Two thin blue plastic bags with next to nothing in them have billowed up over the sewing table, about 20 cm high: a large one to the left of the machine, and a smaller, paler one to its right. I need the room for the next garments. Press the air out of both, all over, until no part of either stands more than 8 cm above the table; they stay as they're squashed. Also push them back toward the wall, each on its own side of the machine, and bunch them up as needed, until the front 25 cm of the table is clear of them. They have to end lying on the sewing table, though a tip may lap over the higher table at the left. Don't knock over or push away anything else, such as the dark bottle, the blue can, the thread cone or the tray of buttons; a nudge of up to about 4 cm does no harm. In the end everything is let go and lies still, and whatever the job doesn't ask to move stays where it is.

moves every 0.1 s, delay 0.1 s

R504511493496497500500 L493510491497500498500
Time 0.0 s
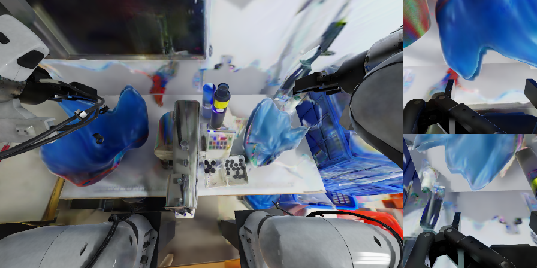C563 R574581322499587549400499499088e559539172 L420586320497589546400497500088e433540170

R509523486492494499500 L486519481494501496500
R513528483490493499500 L481524476493501495500
R508516491494495499500 L488513485497501497500
R507516491494495499500 L489514486496501498500
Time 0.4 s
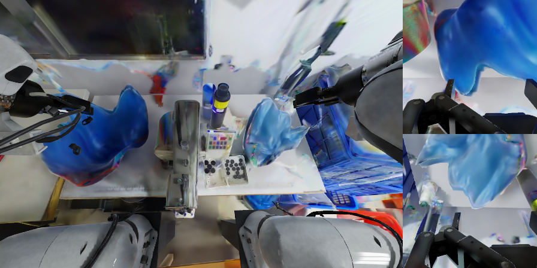C563 R577590316496592538400499491088e560538173 L414594312503592539400502501088e433541169

R508521487492494499500 L487518481494501497500
R512528483490493499500 L481524476493501495500
R508516491494495499500 L488514486496500497500
R507516490494496499500 L489514486496500497500
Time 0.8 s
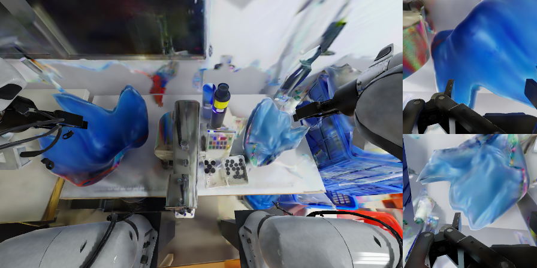C563 R580599311494596527401499483088e561536175 L408601305508595531400508502088e434542168

R509521486492494499500 L487518482494501497500
R512528483489493499500 L481524476493501495500
R509517491494496500500 L487515486496501497500
R508516491494496499500 L489514487496501498500
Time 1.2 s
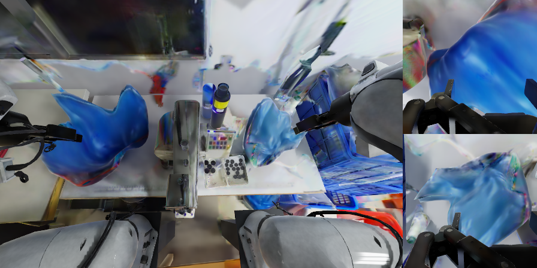C563 R583607306494598516403498476088e562533177 L403608298513596524401513502088e435541169

R510520487493493499500 L486518482494500497500
R512528483490492499500 L481524476493501495500
R508517491494496500500 L487514486496501497500
R507516492494496499500 L489513487496501497500
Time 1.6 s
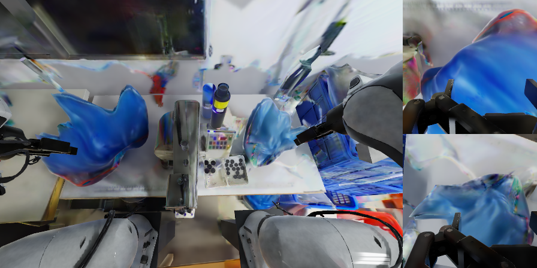C563 R587617300493600504405495468088e563529183 L397616291518597516402518501088e435538171

R508521489492494499500 L487518482494501497500e492492507
R510530487489493499500 L481524476493501495500
R507519494494495499500 L487514486496500497500
R504519497 L488513487495500497500
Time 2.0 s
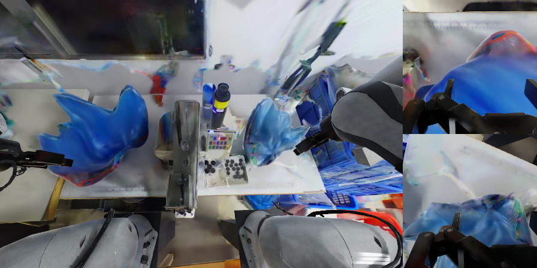C563 R590626296495600492408492461088e564525189 L392623283523597509403523500088e433535175

R503526495500499500500 L486519482494501497500
R504538493498499500500 L481525477493501495500
R504524498 L487515487496501497500
R503522501 L491517490496501498500
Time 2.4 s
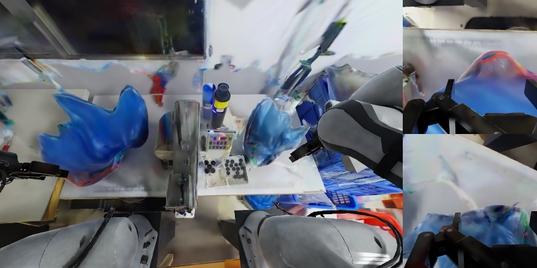C563 R591637293495599490409491460088e566522194 L386631276528596501404528499088e431530181

R501527501e508493517 L492524488496501498500
R501539500e510488528 L489533484496500497500
R500526502 L492520492
R501522502 L497521495
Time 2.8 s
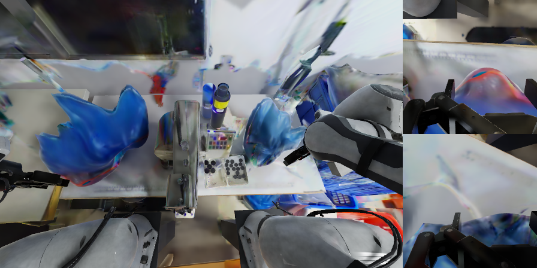C563 R591648293495599490409491460088e568518203 L383639272531595496405531498088e428526186

R500527501 L499528495
R500537500 L498537493
R500526502 L498525497
R501517502 L498518499
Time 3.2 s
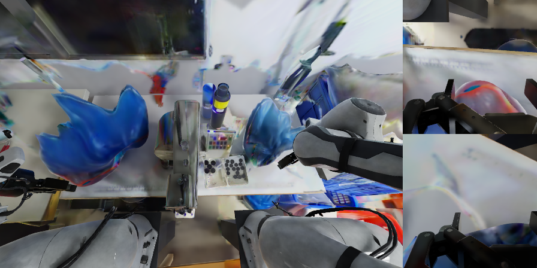C563 R591660293495599490409492460088e570514217 L382651269531595496405531498088e424523192

R500515501 L499517498
R500519500 L500519497e486497511
R500516502 L500515499e487498509
R500511502 L499511499
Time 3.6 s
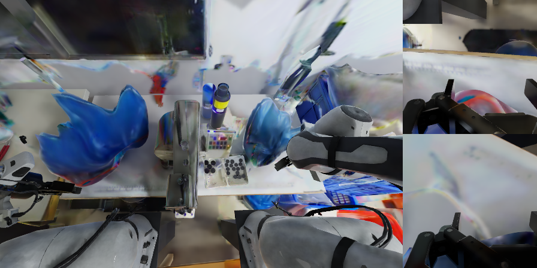C563 R591666293495599490409492460088e571513226 L382658269531595496405531498088e420521197

R500508501 L499509499
R500508500 L500508499
R500508501 L500508500
R500508501 L500509499
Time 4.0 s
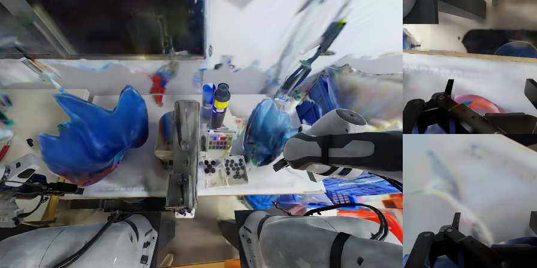C563 R591669293495599490409491460088e572513232 L382661268531595496405531498088e418520200

R500508501 L500508499
R500505501 L500505500
hold
hold
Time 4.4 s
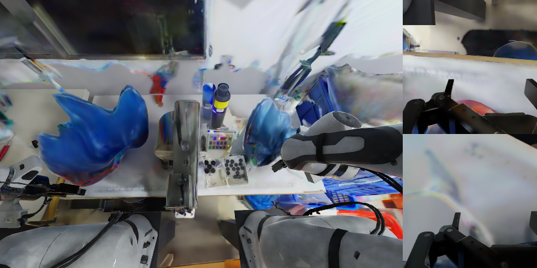C563 R591672293495599490409491460088e572513237 L382663268531595496405531498088e416520203

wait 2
R496500511 L501501513
R492500521 L503501525
R490501525501502499500 L503502535501500502500
R490501522502504499500 L501503536504499504500
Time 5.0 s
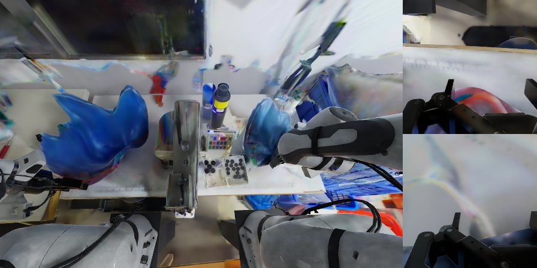C563 R589671299495599491409492460088e571513239 L383663275530595496405530499088e414519206

R493500514503503500500 L501502524504499503500
R493500515503504500500 L502502523504499502500
R493501519503505499500 L501502530505499503500
R493501516502504499500 L501502527504499503500
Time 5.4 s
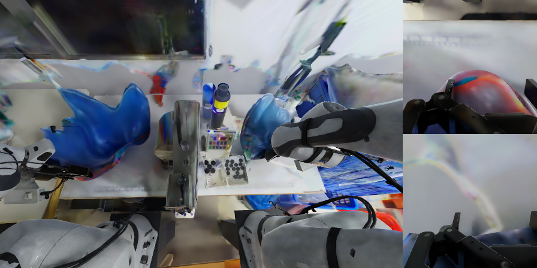C563 R586671307495600496406494466088e569514245 L383664289525597504403525500088e411518213

R492502516502504499500 L502503525503499503500
R493500518503505500500 L501501530505499504500
R493501516502503500500 L503502526504500503500
R493501516501503500500 L504503525503499503500
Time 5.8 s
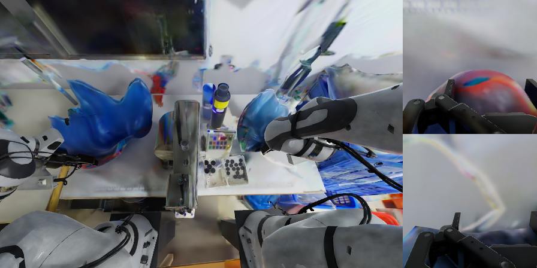C563 R583671314496600499404496471088e567514249 L385665300520597510402520501088e408517221

R494501519502504499500 L502502530505499503500
R493500516502503499500 L503501526505499503500
R493502516502502499500 L504503525503499503500
R494501518502503500500 L503502529505499503500
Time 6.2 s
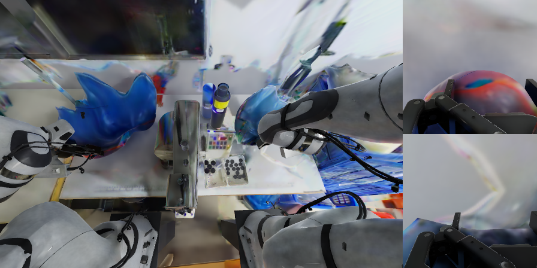C563 R581671321497600502403497475088e564515254 L386665310516597516401516500088e407517230

R494500517502503500500 L504502526504500503500
R493502516501503500500 L505503525503499503500
R494501518502504499500 L503502528504499504500e494504520
R494500516502503499500 L505502526505499502500
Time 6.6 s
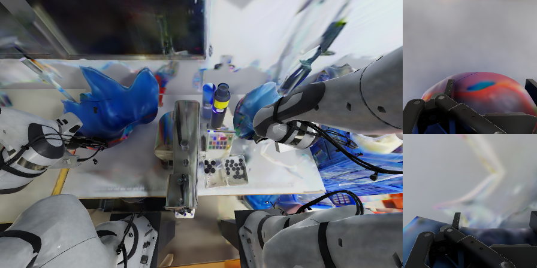C563 R579671327497600505402498479088e562516257 L387665321511597521401512500088e407517237

R493501517502504499500 L506502526504499502500
R493501518503505500500 L503503528505499503500
R494501517502503500500 L505502527504500503500
R494502514 L507502527504500503500
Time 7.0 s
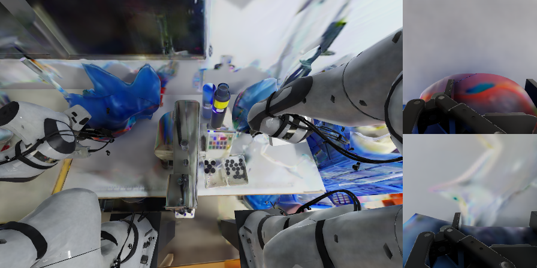C563 R575671335498600509401499485088e560518262 L391666334507595529400507500088e405520246

R495501515 L501503528504499503500
R495500513 L504504525504499502500
R497495502 L507503526504499502500
R500487492 L503503528505499504500
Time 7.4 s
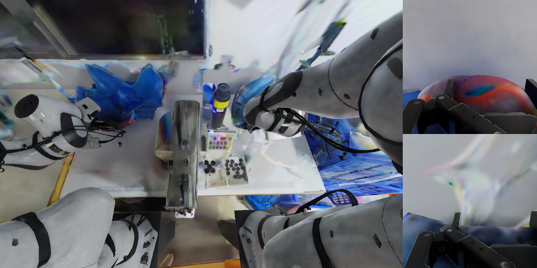C563 R574671340498600509401500485088e558518264 L391666343503594534400503500088e405521254

R500485491 L505504526504499503500
R499478494 L506504519
R500471498 L499503510
R500466498 L499503511
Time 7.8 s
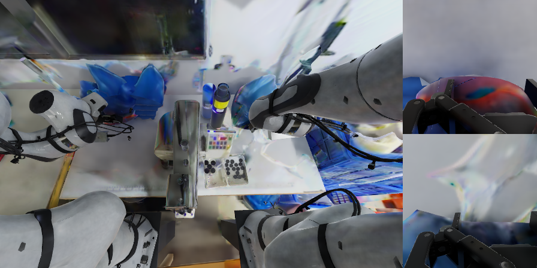C563 R574662338498600509401500485088e563515254 L392667353499592538400499499088e408523261

R502466502500503501500 L503497506
R502469508501506500500 L502491496
R500471511502506500500 L500488490
R501466516503509500500 L502479490
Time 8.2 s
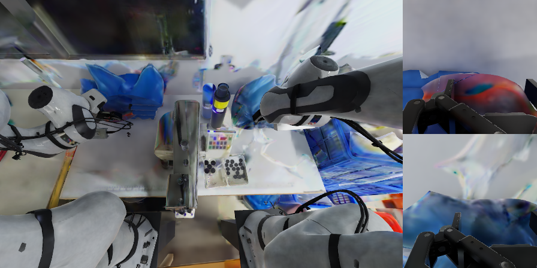C563 R574648341498599511400499491088e568513242 L393663353499592538400499499088e409522259

R502479511502506500500 L503478493
R502475516501507500500 L501464490
R501469521502511501500 L506455498497505500500
R502456529504512501500 L510450504496509500500e521487461
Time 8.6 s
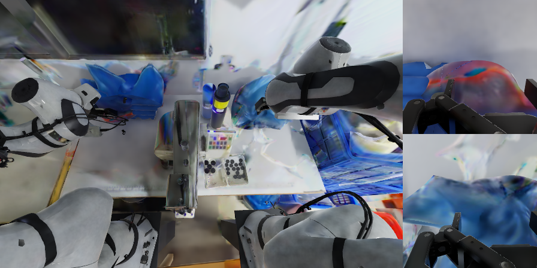C563 R575637349498599516400498505088e569513238 L393653353499592539400500499088e413518250

R501474515501507501500 L507453503494509501500e516489464
R501478515502507500500 L509443512493513501500e509492464
R502471522503511501500 L510434518492516502500e504495467
R501473518503507500500 L509438519492514502500e501497475
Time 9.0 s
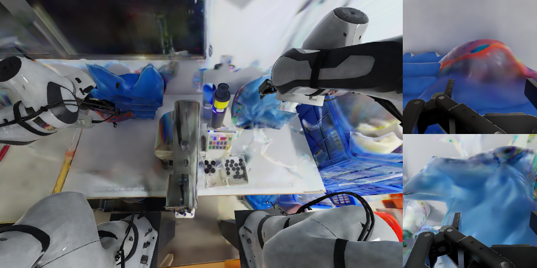C563 R576626356499598520401496516088e569513236 L396642355503594535400499509088e416515243

R501492502 L505454514494509502500e500499485
R501505497 L503479506497504501500
L504495502499503501500
L501492503
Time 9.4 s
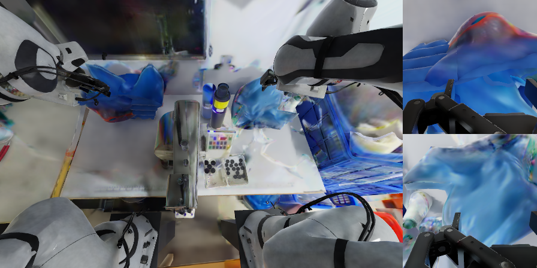C563 R576621359500598521402495519088e569513236 L399626361504596528403498522088e416515238

L501491503499502500500
L501493501499502500500
L502494501
L501493502499502500500
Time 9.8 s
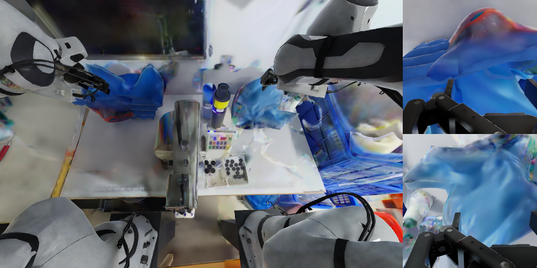C563 R576621359500598521402496519088e569513236 L399623362504596527403497525088e416515238

L502493502
L501495501
hold
hold
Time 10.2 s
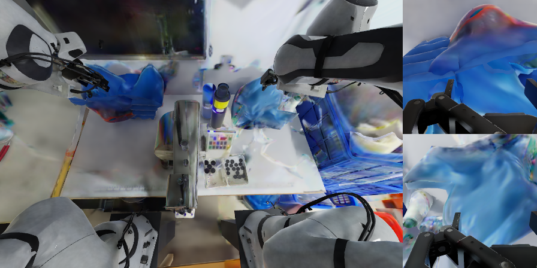C563 R576622359500598521402496519088e568513237 L399621363505596527404497526088e417515239

hold
R502502514499505499500 L510501510498501499500
R504503527499510498500 L519502521497502499500
R504504537499511497500 L524503531497503500500
R501502523499507499500 L514503520
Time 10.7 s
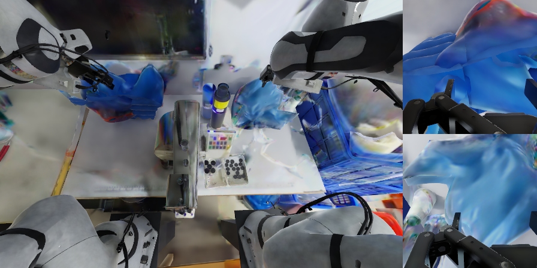C563 R577623366504598520404498528088e566513242 L405622368506597524404499528088e421515243

R502503517500506500500 L512503517499501500500
R504506519500508499500 L514503519498502499500
R504511529500509498500 L523504529497502500500
R501508521499506499500 L518504521
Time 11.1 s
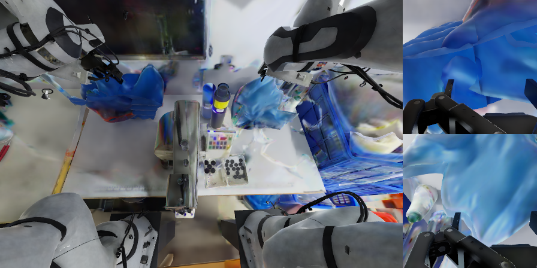C563 R579625374508598519408499539088e563515252 L412623376507597522405500531088e436516255

R500514507 L505515509
R500523498 L497525502500501498500
R501524500 L502528504
R500525503 L505529507
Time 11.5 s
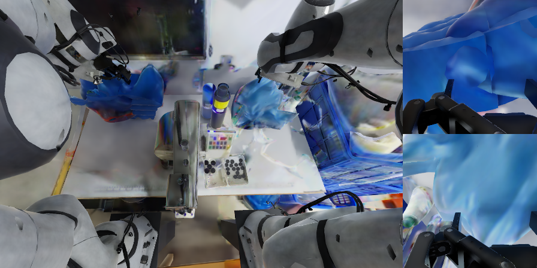C563 R579635378509598518410500543088e560517261 L416632381506598519405500532088e447520265

R499524501 L501527503
R499531500 L495533499
R500534502 L499536500
R500532502 L502535502
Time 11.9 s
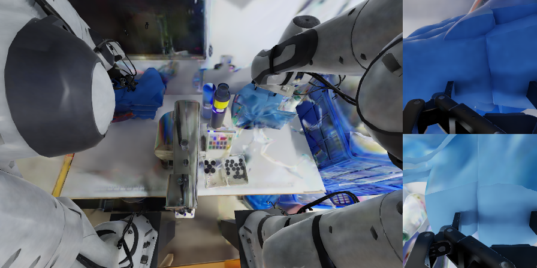C563 R579645378509598518410500543088e559520267 L416643381507598519405500532088e452525271

R500530501 L500535502
R499531501 L498534501
R499531501 L499534501e498513519
R500531501 L499534502e497514519
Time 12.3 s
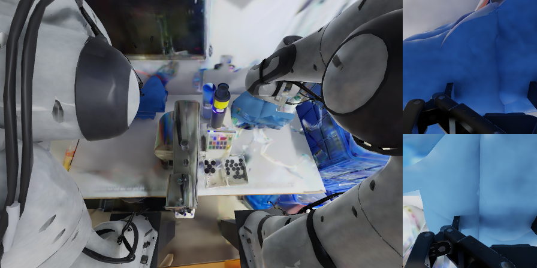C563 R579660378509598518410500543088e557525276 L416658381506598519405500532088e454531280

R500531502 L499535502
R500527502 L499530502
R500522502 L499525501
R500514502 L500516501
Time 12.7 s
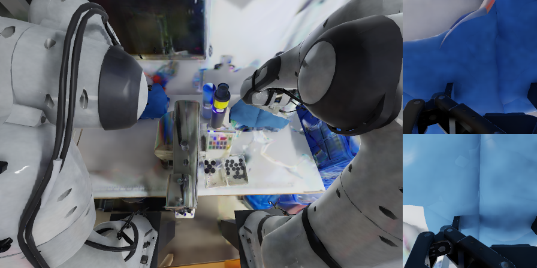C563 R579670378509598518410500543088e556530283 L416670381506598519405500532088e454536286

R500510502 L499512501
R500505501 L499507501
R500504500 L500505500
R500495500 L500496499
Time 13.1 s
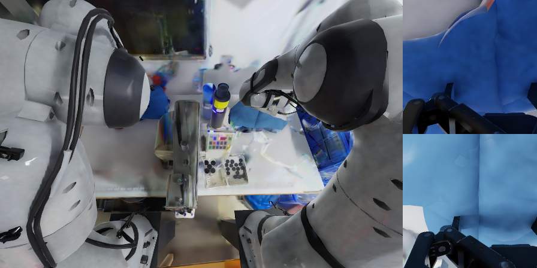C563 R579673378508598518409500543088e556531284 L416672382507598520405500532088e454537287

R500486500 L500488499
R501464497 L499466497
R501447493 L498449493
R504446477 L495448478
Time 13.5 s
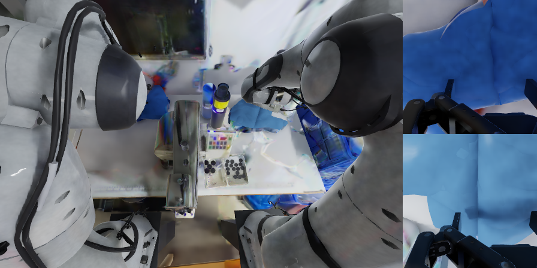C563 R580661378508598519409500542088e558526277 L416660381507598521405500532088e452531280

R508457465 L491458466e476465454
R510474461 L489475462e473471458
R508481465 L490481467
R507486468 L491486468
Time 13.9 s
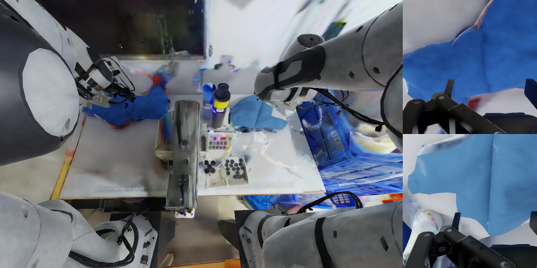C563 R583647364508598518409500542088e562517259 L411647368507598520405501532088e443520265

R505491480 L496492481
R505489479 L495490480
R506488475 L491488475
R508485468 L492485469
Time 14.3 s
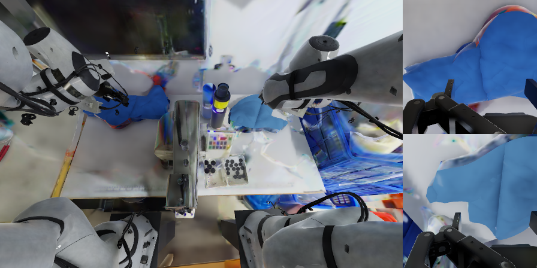C563 R584644356509598518409500542088e565514250 L409643361506598519405500532088e435516255

R506488476 L493488477
R504492483 L493493484
R503494486 L498495487
R504492484 L497493486
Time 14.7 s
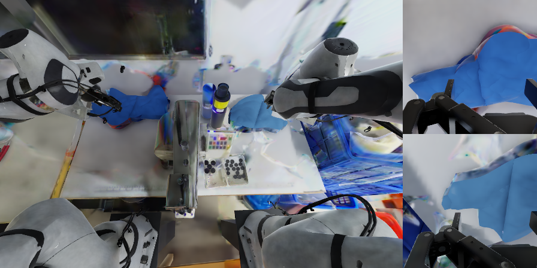C563 R587639346509598518409500542088e569513236 L407639351506598520405500532088e420514240

R503492485 L494492486
R501495489 L496495489
R501496492 L499497493
R502496493 L499497493
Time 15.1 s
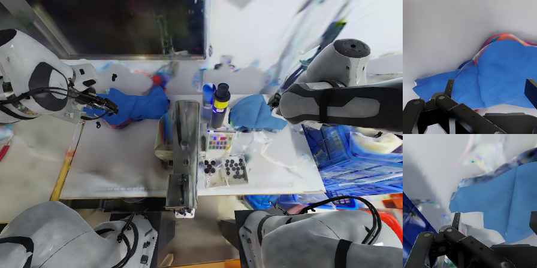C563 R588637341509598519409500542088e570513230 L405637347507598520405500532088e416515233

R502496493 L498496493
R501497493 L498497492
R501496492 L497497493
R501497495 L499498495
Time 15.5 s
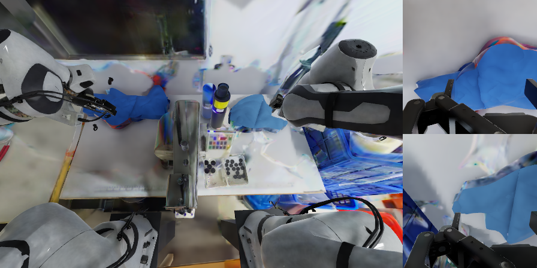C563 R588636339509598519409500542088e571513227 L404635345507598520405500532088e415515230

R500498497 L500499498
hold
hold
hold
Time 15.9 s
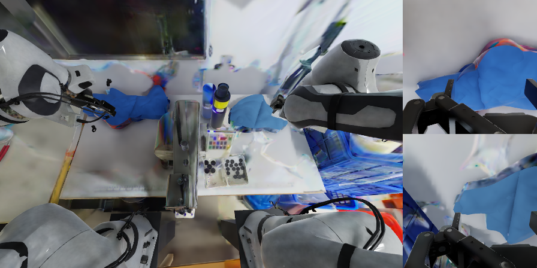C563 R588635338508598519409500542088e571513225 L404635344507598520405500532088e414515229

hold
hold
hold
hold
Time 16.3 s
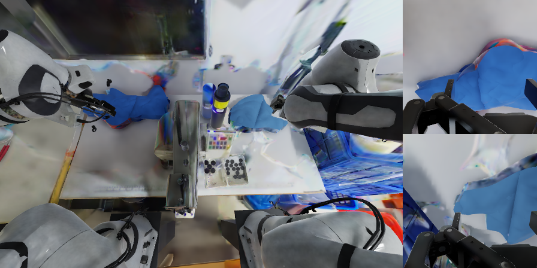C563 R588635338508598518409500542088e571513225 L404635344507598520405500532088e414515229

hold
hold
hold
hold
